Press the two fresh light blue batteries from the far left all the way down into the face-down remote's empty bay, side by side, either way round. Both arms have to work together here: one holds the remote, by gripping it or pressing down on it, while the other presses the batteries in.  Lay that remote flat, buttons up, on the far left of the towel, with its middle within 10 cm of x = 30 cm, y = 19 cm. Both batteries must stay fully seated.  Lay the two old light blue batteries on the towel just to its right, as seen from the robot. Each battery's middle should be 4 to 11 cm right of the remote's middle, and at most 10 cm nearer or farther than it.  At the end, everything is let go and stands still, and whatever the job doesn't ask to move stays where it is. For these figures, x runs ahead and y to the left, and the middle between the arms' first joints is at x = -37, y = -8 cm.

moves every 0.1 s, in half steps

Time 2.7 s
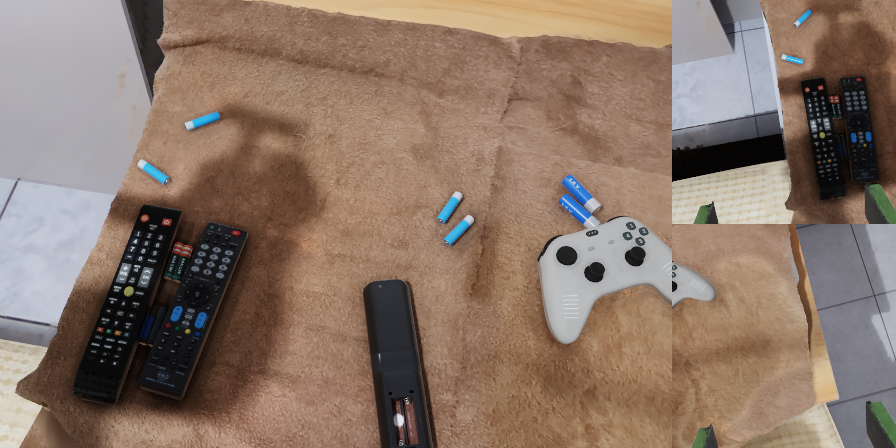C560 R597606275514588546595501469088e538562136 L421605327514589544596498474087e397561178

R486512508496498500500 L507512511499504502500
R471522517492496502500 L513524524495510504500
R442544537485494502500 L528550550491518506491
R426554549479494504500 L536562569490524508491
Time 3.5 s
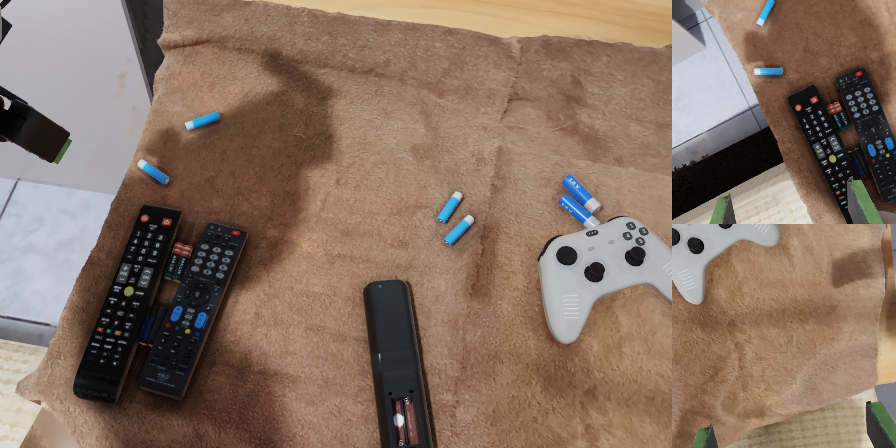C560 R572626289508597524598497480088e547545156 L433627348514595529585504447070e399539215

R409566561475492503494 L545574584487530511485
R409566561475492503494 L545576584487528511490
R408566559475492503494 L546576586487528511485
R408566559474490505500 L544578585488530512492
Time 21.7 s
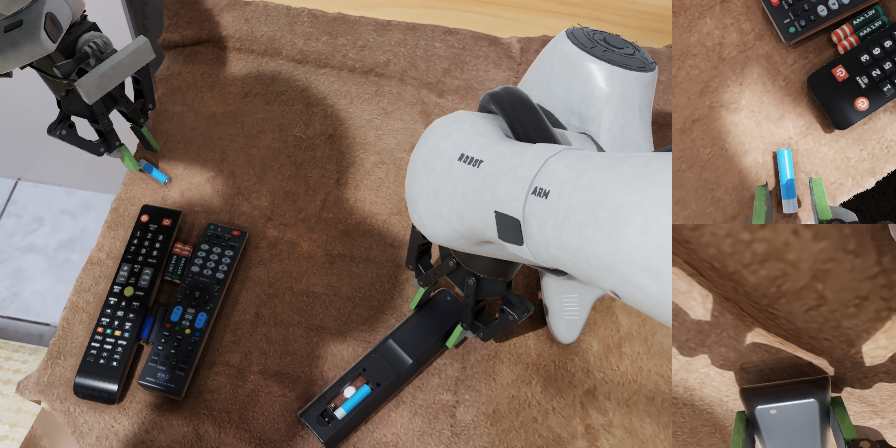C560 R521684325472594479564502423049e555552244 L442681378535589470438499422027e426560295

R516516486 L509520496
R516516486 L507512500e491500504
R516516486 L504510500e489500503
R516516486 L501512498
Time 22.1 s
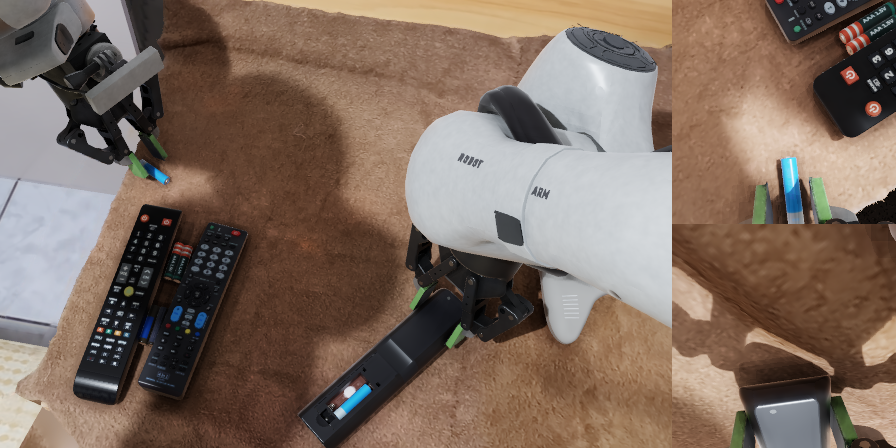C560 R521684325472594479564502423049e555552244 L444684377535589471438499422027e425561295

R516516486 L500514496
R516516486 L503512499
R516516486 L502508501500500500473
R516516486 L501504503500500500473
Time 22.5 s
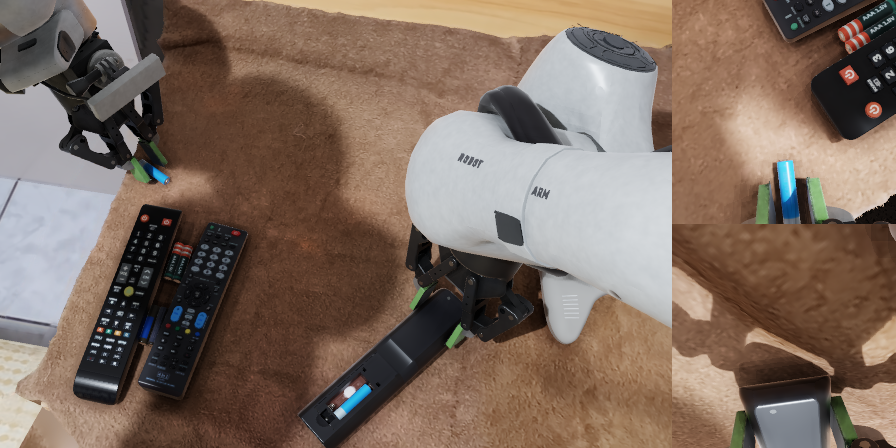C560 R521684325472594479564502423049e555552244 L444686377535589470438499422019e425561296

R516516486 L501502503500500500476
R516516486 L501502503500500500485
R516516486 L502502501500500500490
R516516486 L502502501500500500491
R516516486 L502502501500500500490
R516516486
R516516486
R516516486
R516516486
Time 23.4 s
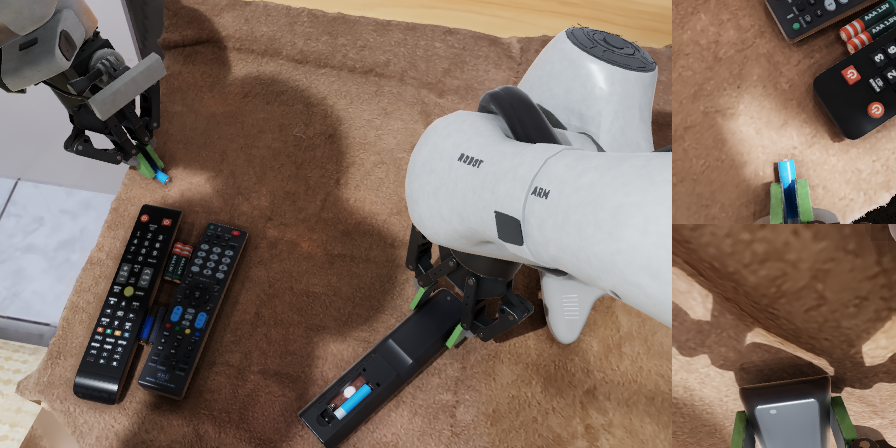C560 R521684325472594479564502423049e555552244 L444686377535589470438499422009e425561295

R516516486
R516516486
R516516486
R516516486
R516516486 L500484500500498500491
R516516486 L500466500500496500491
R516516486 L504434493501490503491
R516516486 L507412481501484503491
R516516486 L529432445500470507491
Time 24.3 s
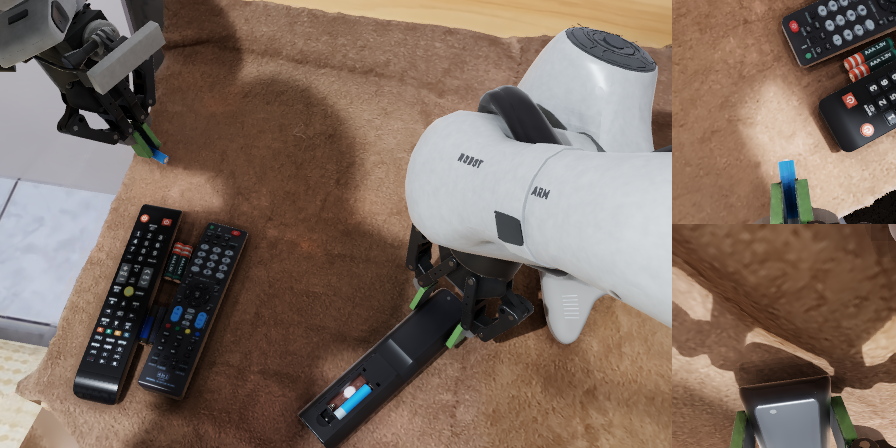C560 R521684325472594479564502423049e555552244 L446673376537589474446498416009e424554288

R516516486 L547464419499458509491
R516516486 L563492400501454510491
R516516486 L562492402501452510491
R516516486 L557492403501452510491
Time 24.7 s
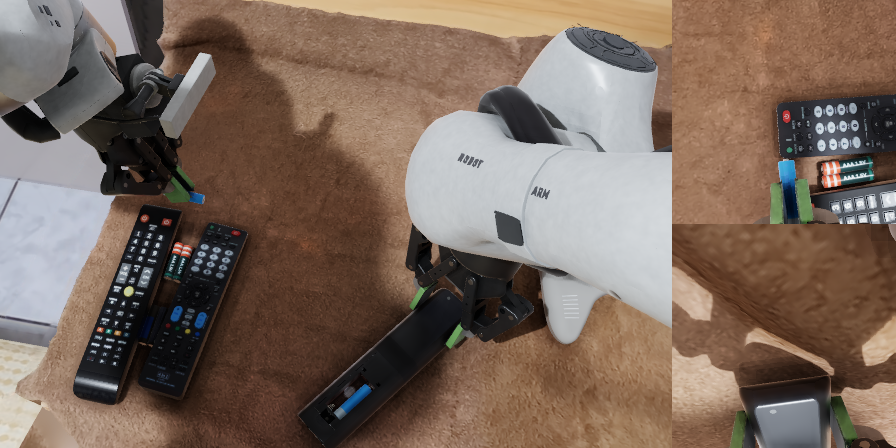C560 R521684325472594479564502423049e555552244 L458671357537592487479494402009e422542269

R516516486 L558494404501452510491
R516516486 L561494404501452510491
R516516486 L560494405503452511491
R516516486 L558492404502454513491
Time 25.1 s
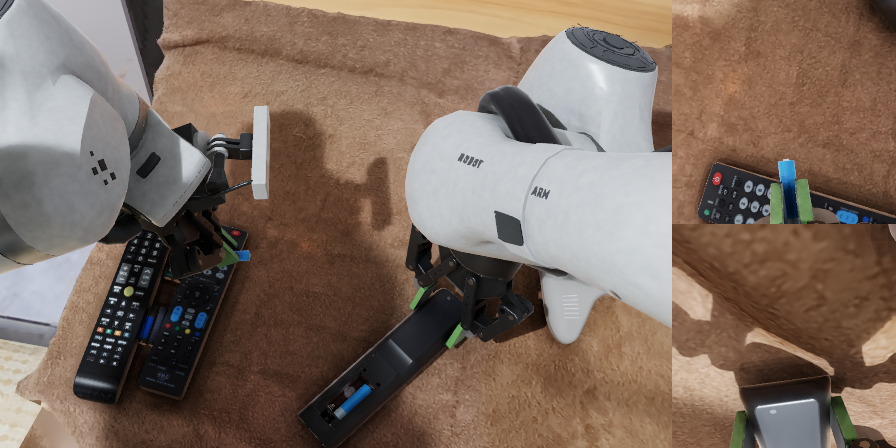C560 R521684325472594479564502423049e555552244 L471670338532595499515494401009e416536253

R516516486 L558494404500454512491
R516516486 L559494407500452512491
R516516486 L561496408503452511491
R516516486 L566504414503456511491
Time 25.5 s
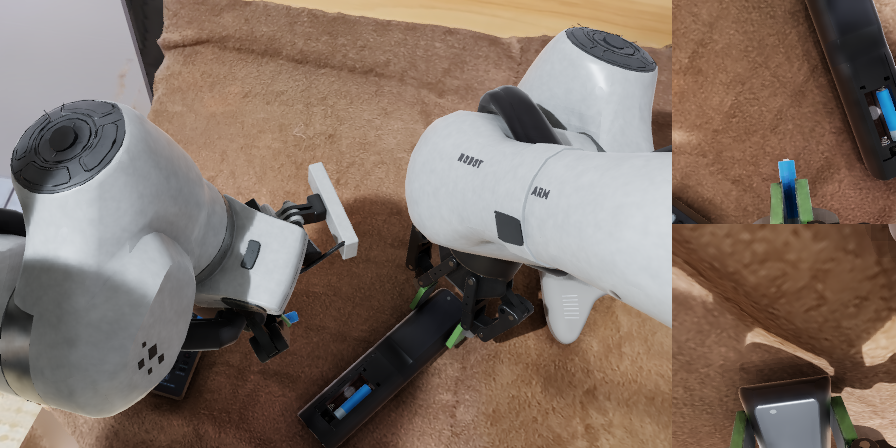C560 R521684325472594479564502423049e555552244 L484670320524597508547496412009e415535244

R516516486 L572512417501458510491
R516516486 L565520439502470508491
R516516486 L557526457503480507491
R516516486 L536520482502488504491
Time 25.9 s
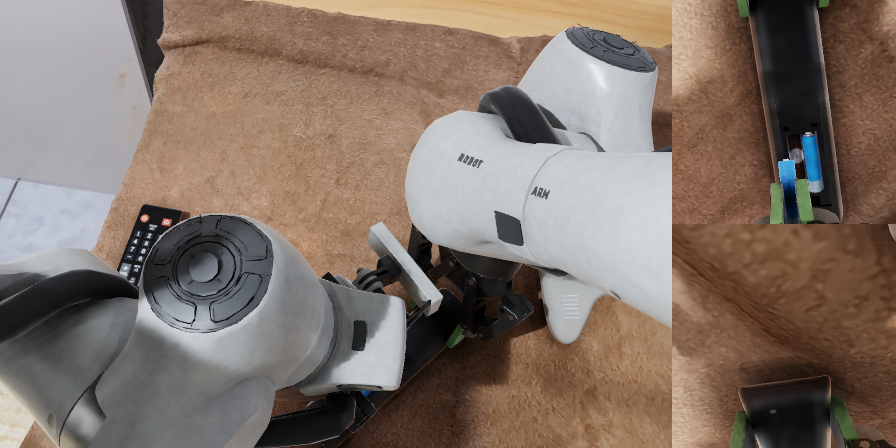C560 R521684325472594479564502423049e555552244 L496674308518598512562498422009e420535242

R516516486 L520510494501494503491
R516516486 L504500500
R516516486
R516516486 L496498502
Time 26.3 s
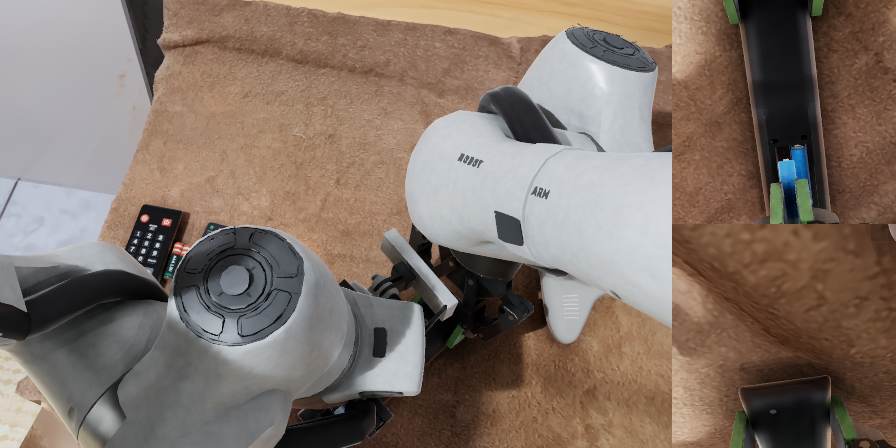C560 R521684325472594479564502423049e555552244 L498676307517598513564499424009e422536244

R516516486
R516516486
R516516486
R516516486
R516516486
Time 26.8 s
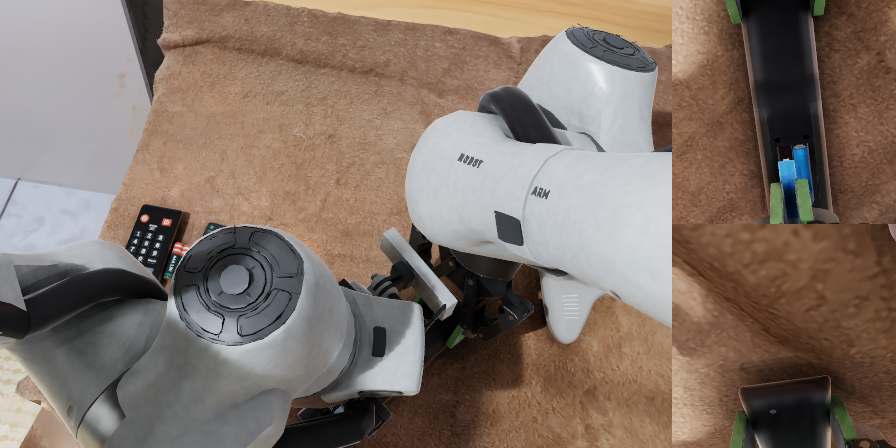C560 R521684325472594479564502423049e555552244 L498676307516598513564499423009e422536244

R516516486
R516516486
R516516486
R516516486
R516516486
R516516486 L502510501
R516516486 L502522501
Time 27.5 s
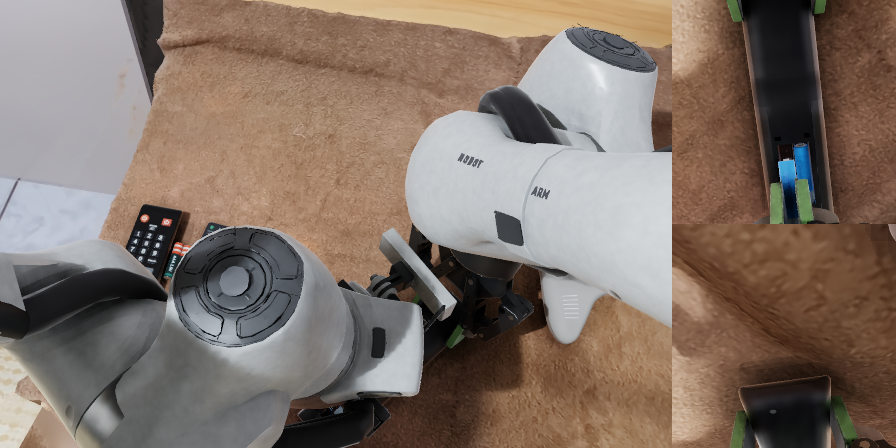C560 R521684325472594479564502423049e555552244 L498676307516598513564500424009e422536244

R516516486 L503526502
R516516486 L503524502
R516516486 L505512503
R516516486 L505510503
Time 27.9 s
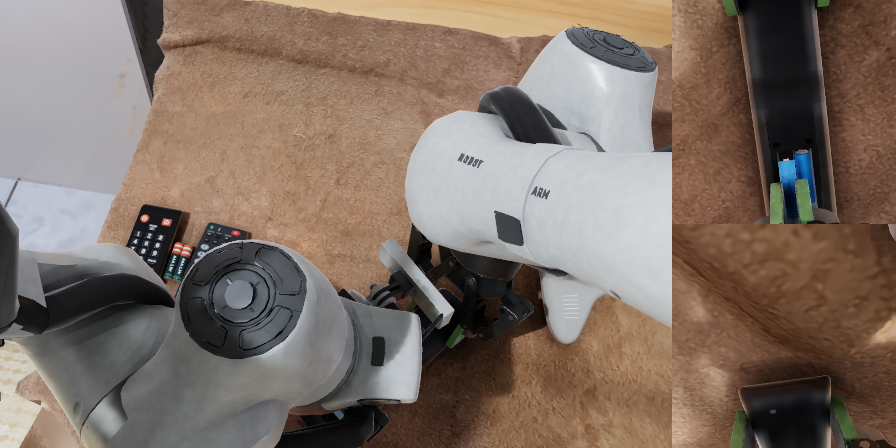C560 R521684325472594479564502423049e555552244 L498680307516598513564500424009e425537248

R516516486 L507508507
R516516486 L509506508
R516516486 L507502507501500498514
R516516486 L505500503500500500507
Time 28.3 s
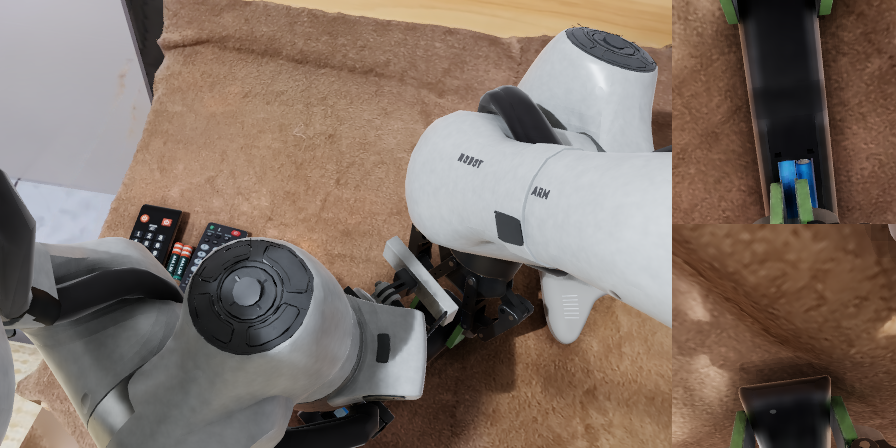C560 R521684325472594479564502423049e555552244 L499681308516598513564500424013e426537250

R516516486 L503498502500500500506
R516516486
R516516486 L500490500
R516516486 L498480496
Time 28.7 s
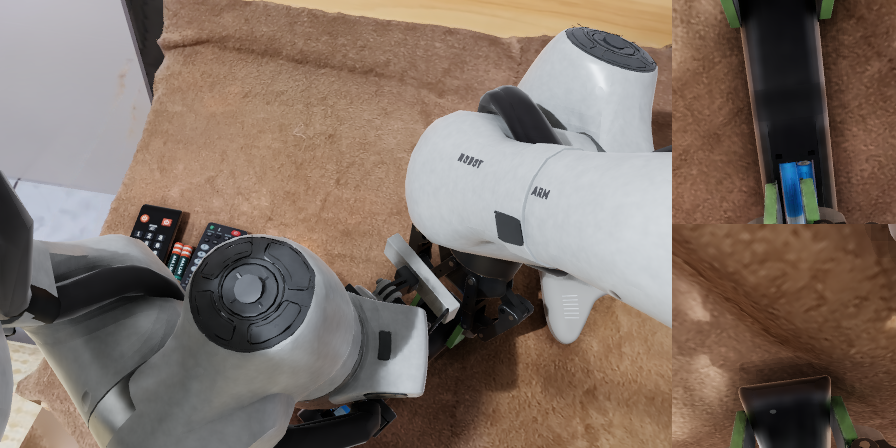C560 R521684325472594479564502423049e555552244 L499679308516598513565500424015e425537249

R516516486 L498482496
R516516486 L499494495
R516516486 L501506498
R516516486 L502504501
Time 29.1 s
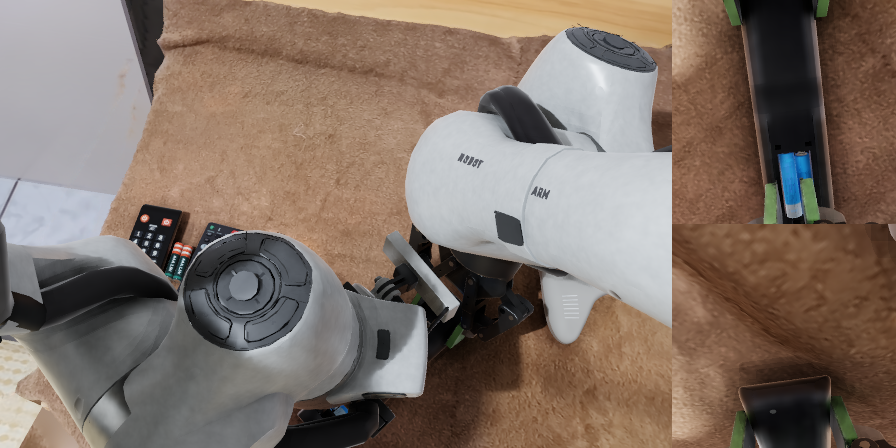C560 R521684325472594479564502423049e555552244 L499678308516598513565500424015e424536247

R516516486
R516516486
R516516486
R516516486
R516516486
R516516486
R516516486
R516516486
R516516486
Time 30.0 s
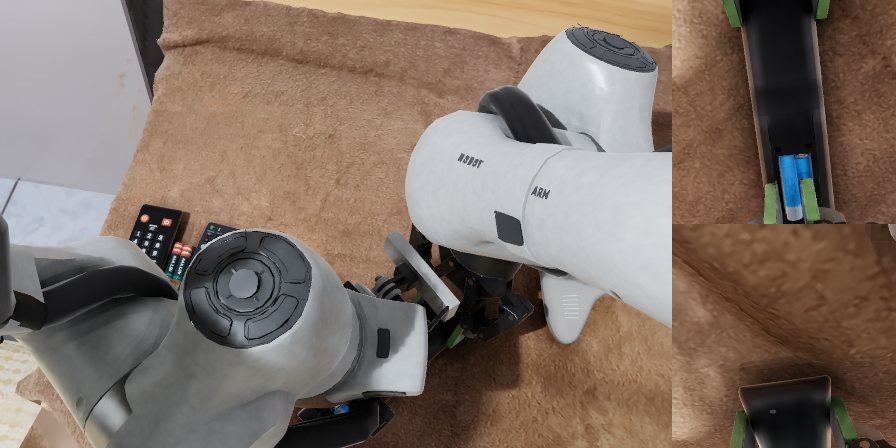C560 R521684325472594479564502423049e555552244 L499678308516598513564500424015e424536247

R516516486 L496502495500500500484
R516516486 L492506490500500500484
R516516486 L492508490500500500488
R516516486 L496508495
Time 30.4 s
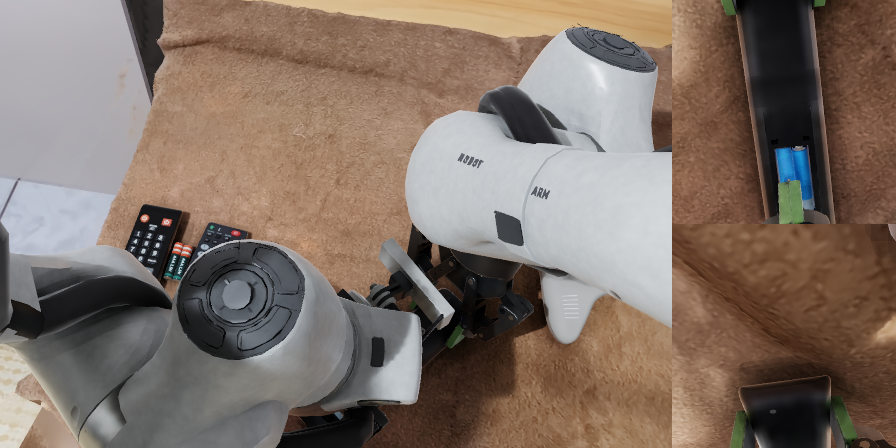C560 R521684325472594479564502423049e555552244 L498679306516598513564500423000e424536247

R516516486 L500508500
R516516486 L500512500
R516516486 L499510502
R516516486 L497512501
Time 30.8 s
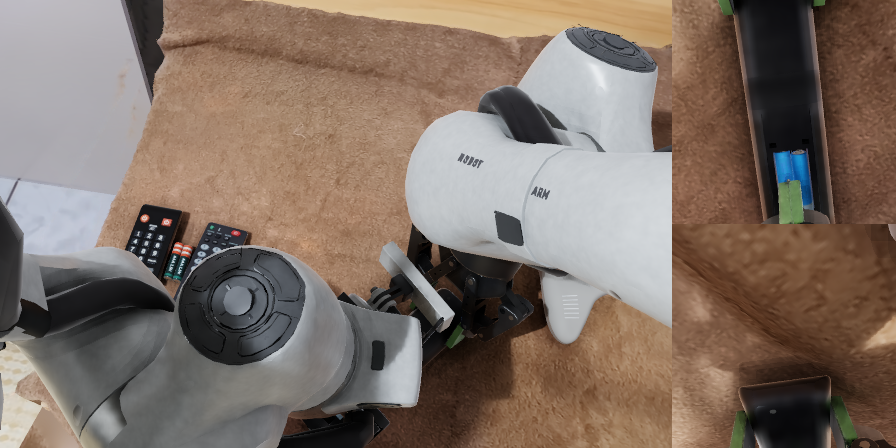C560 R521684325472594479564502423049e555552244 L498681306517598513564500423000e425537249

R516516486 L497514501
R516516486 L498516499
R516516486 L498510499
R516516486 L498506499
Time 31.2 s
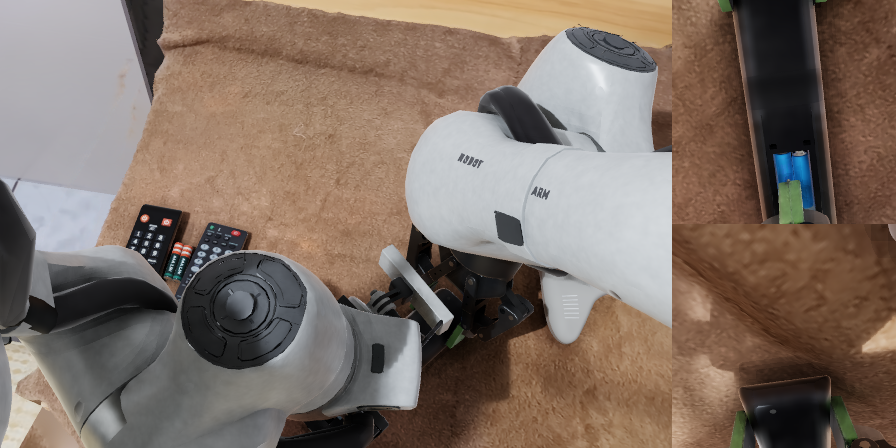C560 R521684325472594479564502423049e555552244 L498682306516598513564500423000e426537250

R516516486 L498506499
R516516486 L498506499
R516516486 L498506499
R516516486 L498506499
R516516486 L498506499
R516516486 L498506499
R516516486 L498506499
R516516486 L498506499
R516516486 L498506499
R516516486 L498506499
R516516486 L498506499
R516500486504498505490 L495490501498498499514
R516484486510496511490 L489474503
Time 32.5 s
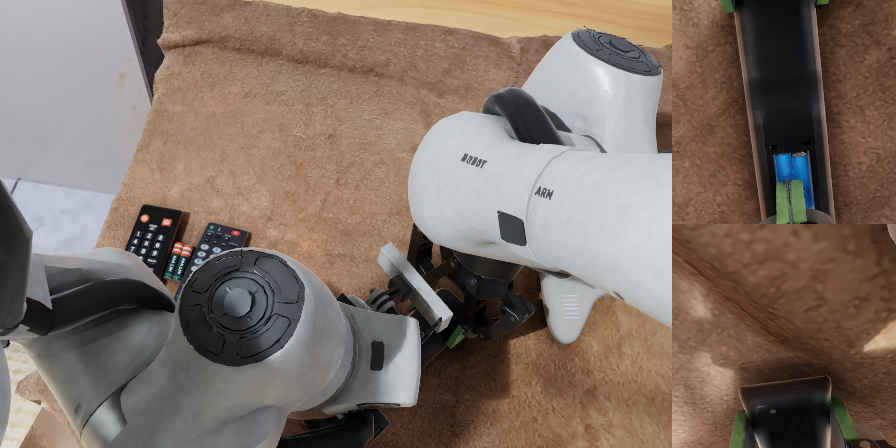C560 R522684325470593481565505424049e556551242 L498681307517598513565499424007e424537248

R513462489517496518490 L473446509494500494511
R505446499521498522490 L461428518490498489500
R490444513528496531490 L451436526478496475511
R486450519530496535490 L449452534470496468511
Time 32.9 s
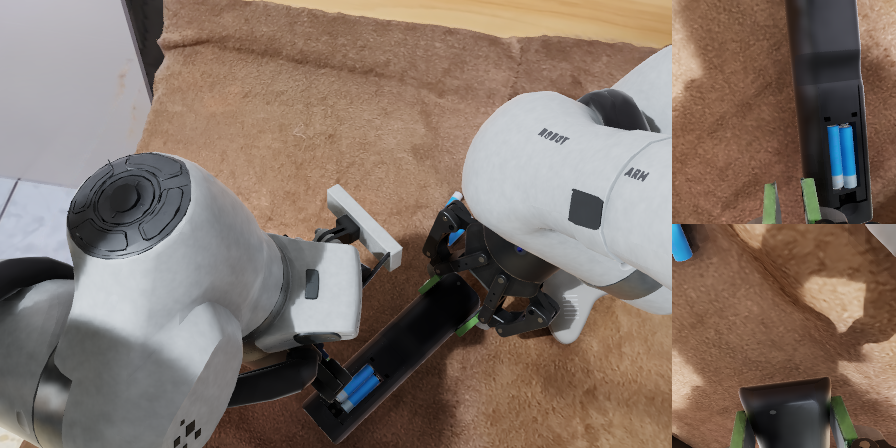C560 R522674326454589495564529429049e558545234 L490669312528596503566483427021e414535239

R484460530534496537490 L448462543466496463521
R481466535534496537490 L451454545466496463513
R479468539534496537490 L456454541468496464523
R481468540534496537490 L456460541469496462514
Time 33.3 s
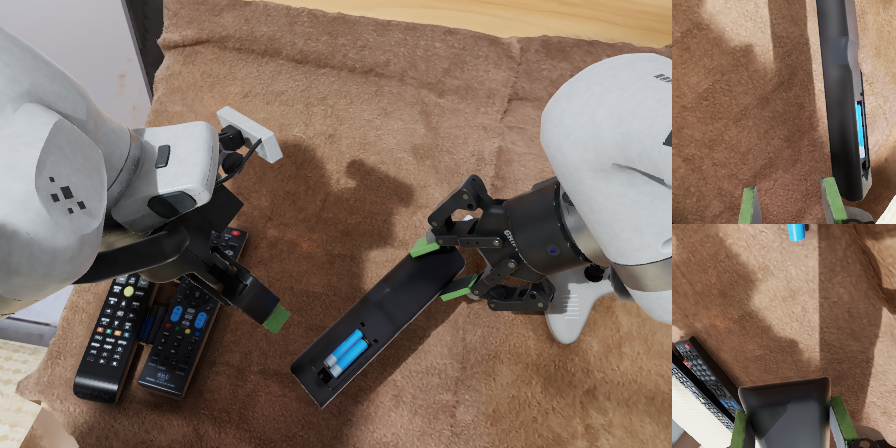C560 R518666333432573512555561442049e562545232 L479660321553583484560450438045e409535243

R481468540535496538490 L477468538468496464515
R481468540535496538490 L496474537468496464507
R481468540534496537490 L513478536468496464510
R481466542534496537490 L515480537468496464500
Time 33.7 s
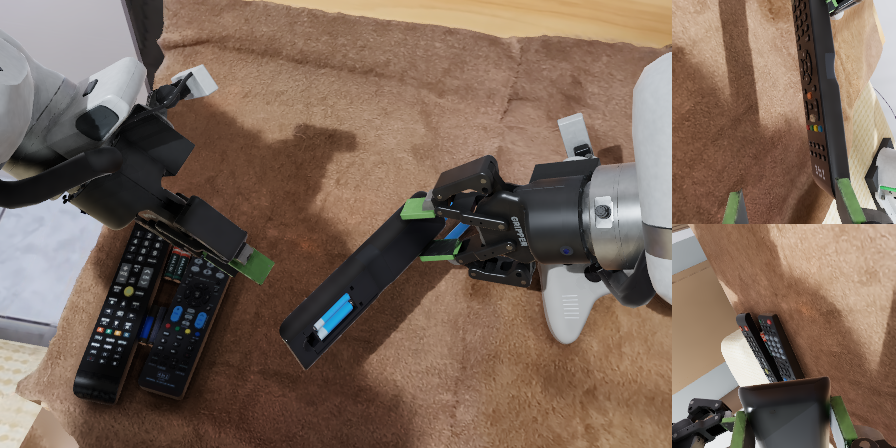C560 R513659341415547524537585463049e568548237 L479655328573561469545423456059e414537257

R481466542534496537490 L516480535468496464508
R482468541534496537490 L516478535468494464505
R484468537531496533490 L517478534468494464508
R487470537530498532490 L514478534468496464500
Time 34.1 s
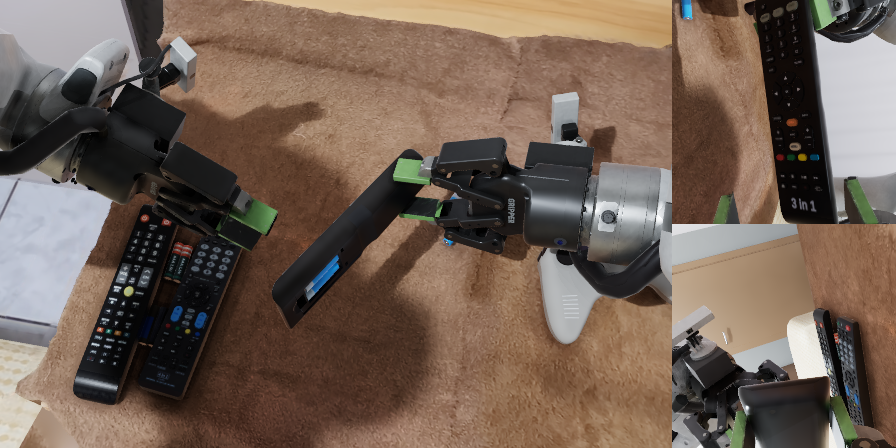C560 R509652349406517528514598486049e575556245 L482650335587531462524405478069e421545275

R487474529524498526490 L516478535468496464507
R490482524520498521490 L516478535468496464500
R494486517513498513490 L536480517474496473506
R497488512508500510490 L557484502482498480500
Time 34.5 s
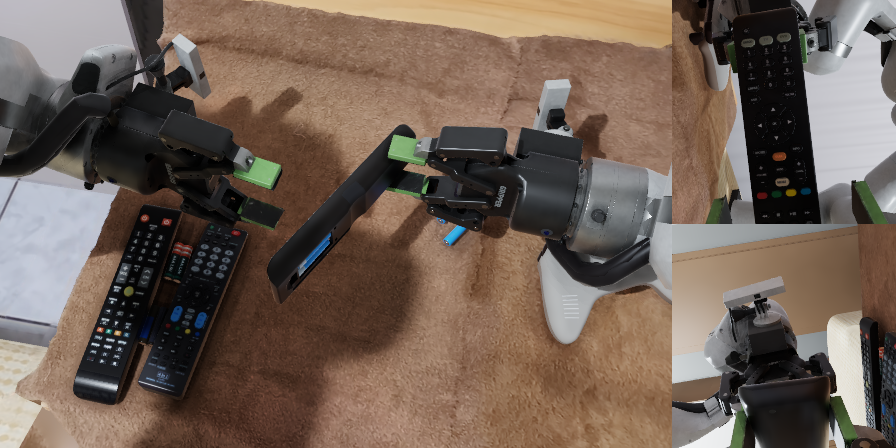C560 R507648353404501527500600499049e580562250 L488647341592503462502400498075e425554288

R499494506 L568490485492498490500
L556496481
L533498485
L523492486
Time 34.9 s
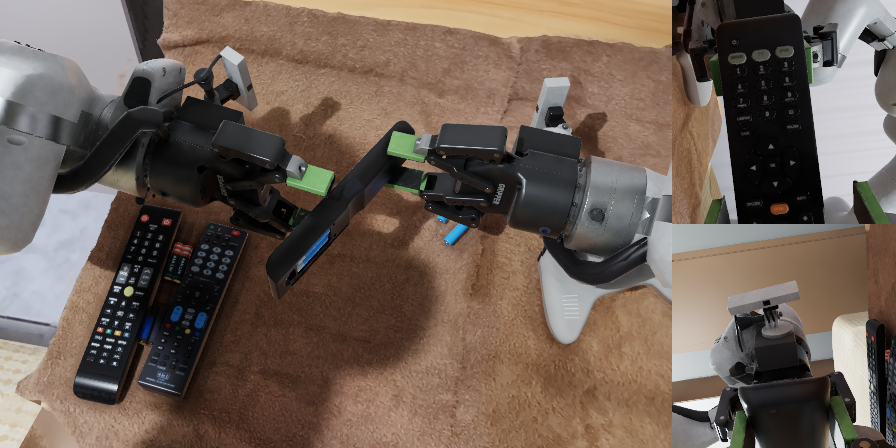C560 R507648354404499528499600499049e580563251 L498647338593499462499400500076e428554288

L510494492497500501460
L506496494497500501460
L501496498500500500460
L502494497500502500460
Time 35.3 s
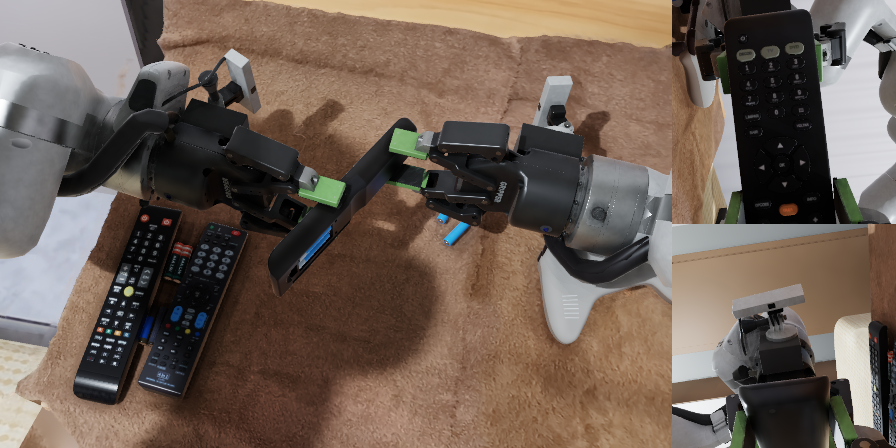C560 R507647354404498528498600500049e580563250 L499648338593500463500400500053e428554287

R498506499 L501490494498502499460
R498508499 L501488494497502498460
R498506499 L502488497499502497460
R498506499 L502490497499502497460
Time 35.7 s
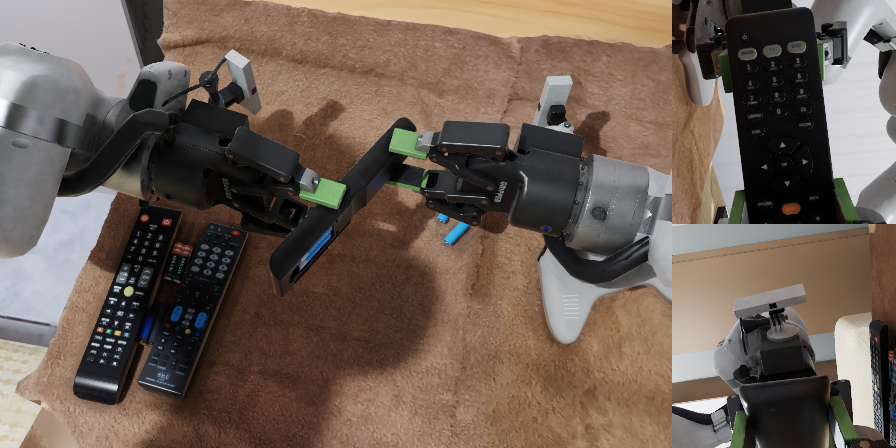C560 R507647354404498528498600500049e580563250 L499647337593500462500400500051e428554287

R498508499 L502490497
R498510499 L501494498
R500510500 L500494500
R500510500 L500496500
R500510500 L500496500
R500512500
R500512500
R500512500
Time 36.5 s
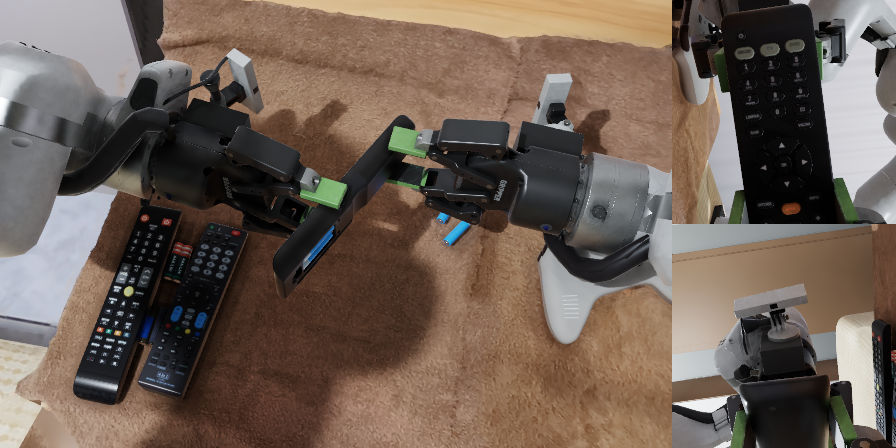C560 R507646354404498528498600500049e580562250 L499646337592499462499400501051e428554287

R500514500
R501514498
R501514498499500497526
R503514499499500497526
R504514498499500497526
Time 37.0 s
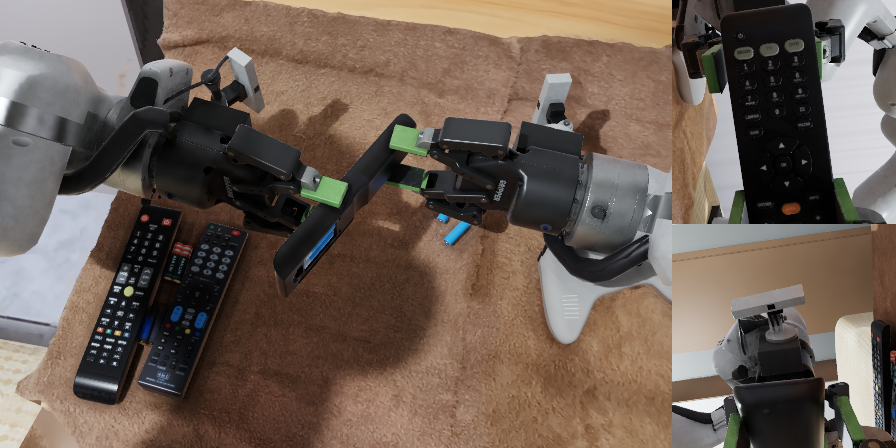C560 R507647354404498528498600500060e580562250 L500645337592498461499400501051e428554287

R505512499499500497519 L499504502
R519510495496504491510 L482510510504498509490
R530502493494506487500 L467512520508496517490
R546492486490512475500 L448514532516496531490
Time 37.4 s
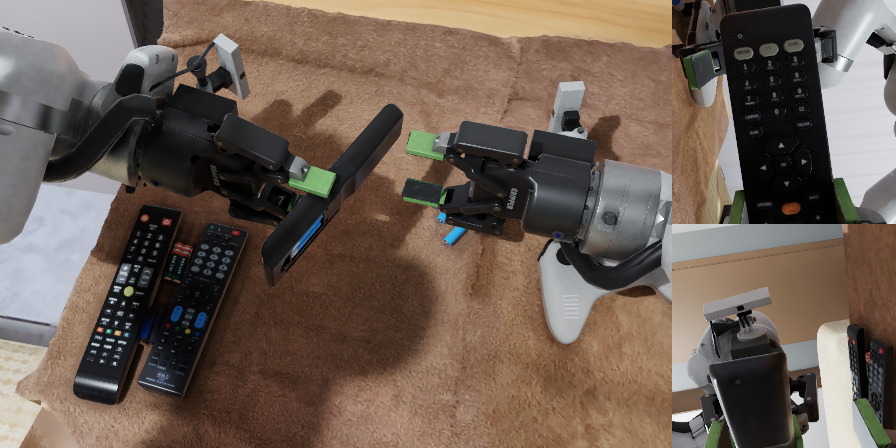C560 R512650353405508531507600496075e578559247 L495645340593507463505400496051e426551284

R555492482485514467500 L438522540522494541490
R547502484483518459492 L446534549525494548490
R530510490481518458492 L459546552524494550490
R513520498480520455485 L471558559524494552490
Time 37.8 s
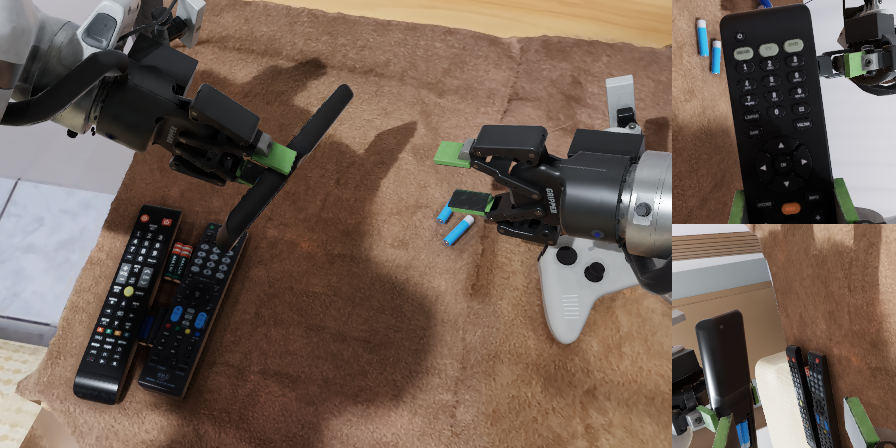C560 R521653351418540540536592481066e569547236 L485651351586542472537409480051e423546276

R509520501482518456491 L470558564525494551490
R509520501481520458484 L469554563526494549490
R511524502481520458492 L467554562526494549490
R511522502479520457484 L468554565525492551490
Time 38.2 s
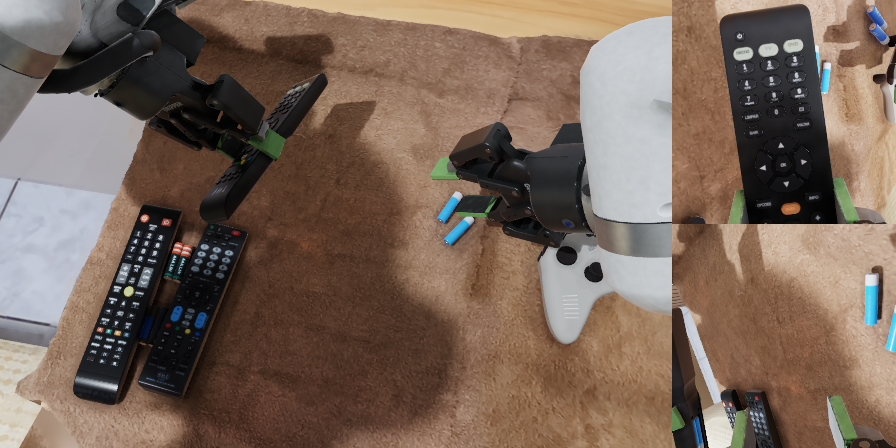C560 R524658351442569543559572463048e560544231 L479660364568573487566433467051e426545273

R509522501479520457492 L467550566525492551490
R512524500480520455484 L465552565527494552490
R513522498482516464492 L466554568528494550490
R512514500486514473493 L479534541516496531490
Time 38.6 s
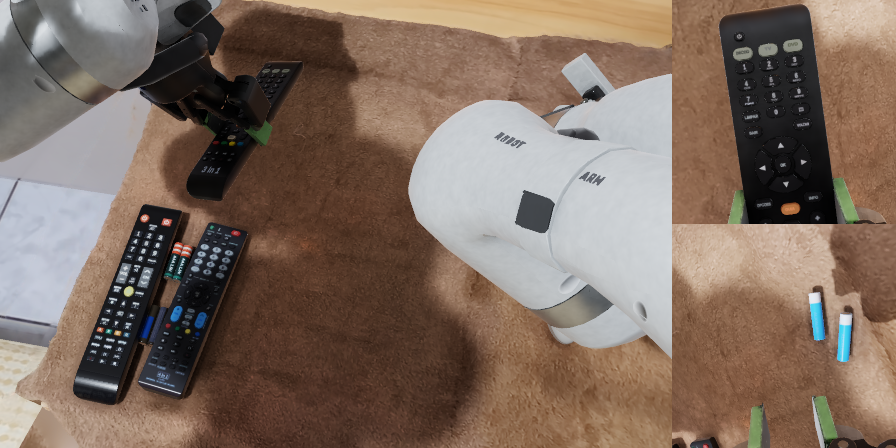C560 R525663351467586540570550450031e555544231 L473668376543590503584462461051e432546273

R511514502488514474492 L479530541515496530490
R509512501489512479492 L479516531511498521490
R510520499485514470493 L481530547518496532490
R515526502483518462500 L479542546520498533490
